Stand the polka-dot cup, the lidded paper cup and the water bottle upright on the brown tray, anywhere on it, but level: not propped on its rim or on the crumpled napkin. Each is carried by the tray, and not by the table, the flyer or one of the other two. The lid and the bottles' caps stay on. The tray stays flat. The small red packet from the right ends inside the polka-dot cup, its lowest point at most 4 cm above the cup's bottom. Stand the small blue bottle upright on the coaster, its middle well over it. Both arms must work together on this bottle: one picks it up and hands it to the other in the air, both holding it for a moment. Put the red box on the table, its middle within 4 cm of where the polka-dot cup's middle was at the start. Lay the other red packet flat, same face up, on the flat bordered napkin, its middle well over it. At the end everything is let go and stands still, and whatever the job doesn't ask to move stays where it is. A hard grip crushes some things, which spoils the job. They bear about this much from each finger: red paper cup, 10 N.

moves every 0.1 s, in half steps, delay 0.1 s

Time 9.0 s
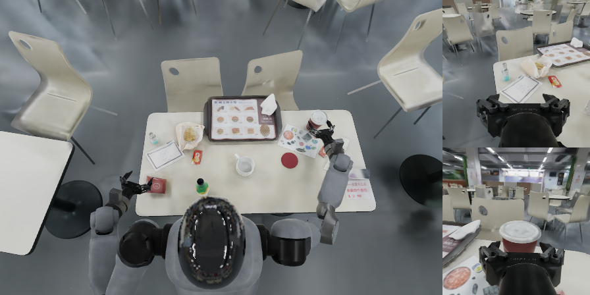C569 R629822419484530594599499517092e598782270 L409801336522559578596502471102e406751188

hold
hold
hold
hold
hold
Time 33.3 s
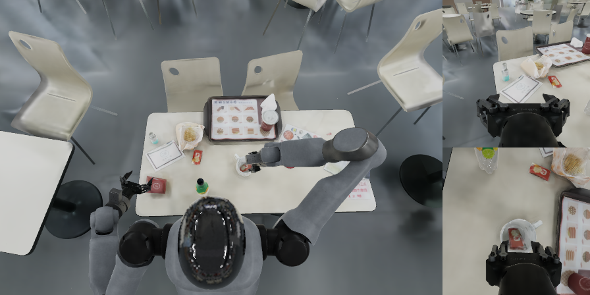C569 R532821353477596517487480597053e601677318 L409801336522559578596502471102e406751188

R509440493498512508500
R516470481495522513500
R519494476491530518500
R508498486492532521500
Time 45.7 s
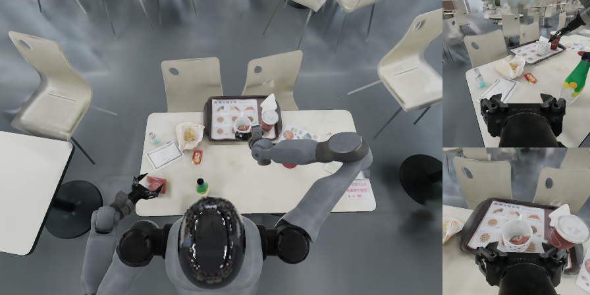C569 R533813397486573567598500521101e605697322 L425803330545556569583502444092e396743189

R528474465504490500500 L530508485499516497500
R531480463505490503500 L530508485501516498500
R539472458510482503500 L539510481500522500500
R559474449510482503500 L549510480501526498500
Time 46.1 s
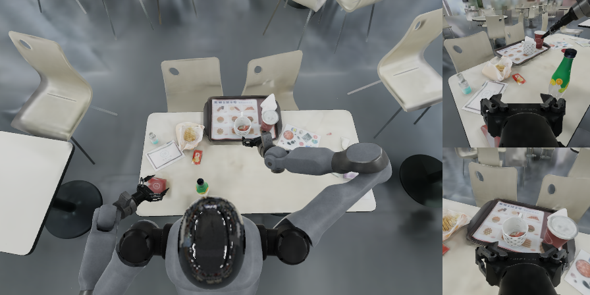C569 R539808389477569569595499532101e615693311 L433804327555555562574502433092e392741191

R536482468505488503500 L531506488501516498500
R540486468505490503500 L529508487498514499500
R542480460509482505500 L541510482500522500500
R560486450509482505500 L549510480501526498500
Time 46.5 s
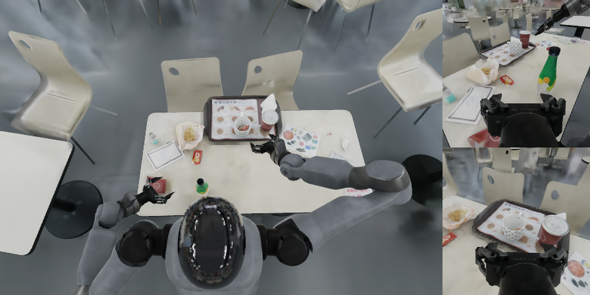C569 R547804381467565568590499544101e626693294 L441806323564555554564501423092e387741195

R541488471507490504500e538524409 L528506489501516498500
R541490471507492504500e533538398 L528506489501516498500
R546486462509484505500 L540510484501522498500
R559490460508486507500 L549510480501526498500
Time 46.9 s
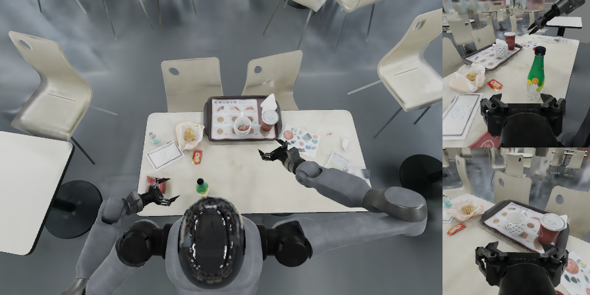C569 R555802373456561566583499555101e633697274 L449807320572553545552501415092e382742200

R539488481508492507500 L528506489500514500500
R515488495506496506500e497478498 L510502494498506499500
R529496478505490503500e490434524 L519504492498510499500
R544496461507482504500 L532506486501518498500
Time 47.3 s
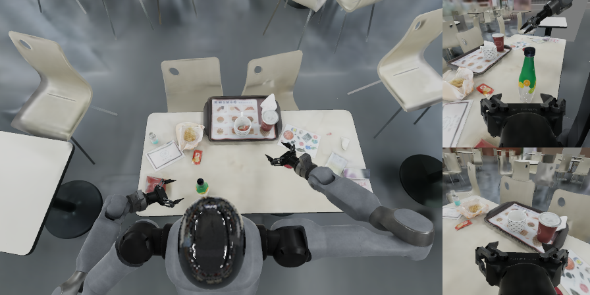C569 R561801368451557566580500560101e636701260 L454808318576553538544501410092e378743204

R558502458506482501500 L533508485501518498500
R546502469504488500500 L523508488500514500500
R535502477503490502500 L512504496500506500500
R528500480505490503500
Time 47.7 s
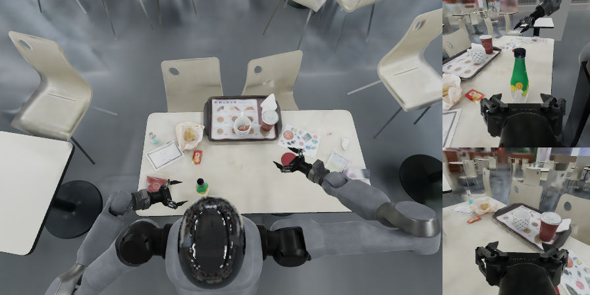C569 R568800361441552562572500569101e634689264 L460809316580552530534501406092e374744210

R528500484503494502500
R522500487502494501500
R515498490e502508485
R513498494502496501500e504510481
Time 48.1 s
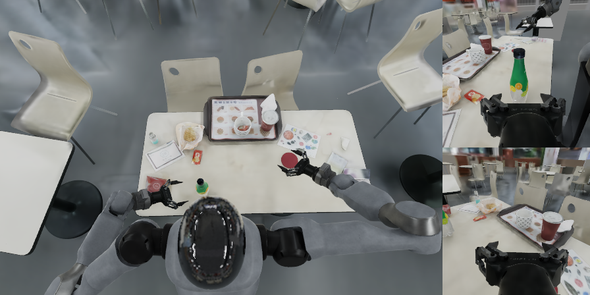C569 R573800356436550559567500574101e633688264 L460809316580552529533501406092e374744211

R509496493
R510498494503498502500
R509498493503496502500e503510488
R510498494e505512484
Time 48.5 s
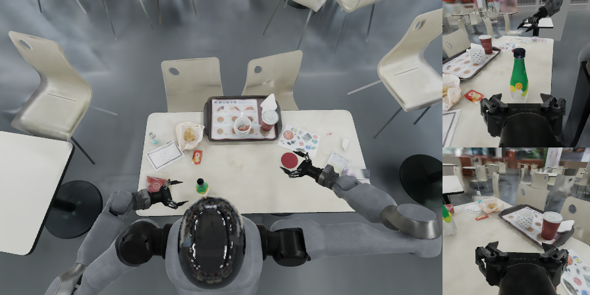C569 R575800354434548557565500576101e634689262 L460809316580552529534501406092e374744211

R507498500
hold
hold
hold
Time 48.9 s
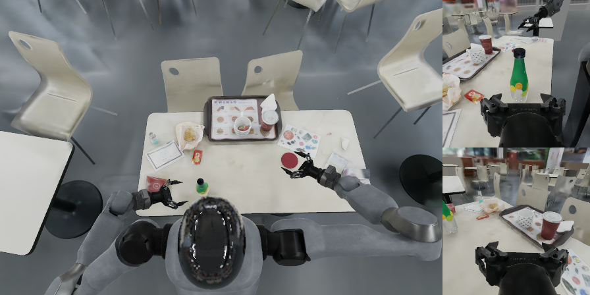C569 R576800354433548557565500576101e634690260 L460809316580552529534501406092e374744211

L523514512
L546530521
L558536520
L553534517
L545528515
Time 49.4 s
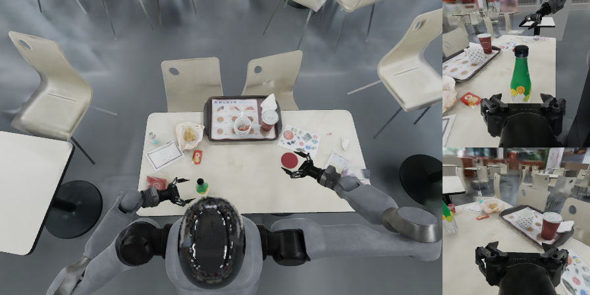C569 R576800354433547557565500576101e634690260 L469814320580552530534501406092e373751217

L535522512
L520512505
L516512505
L516512505
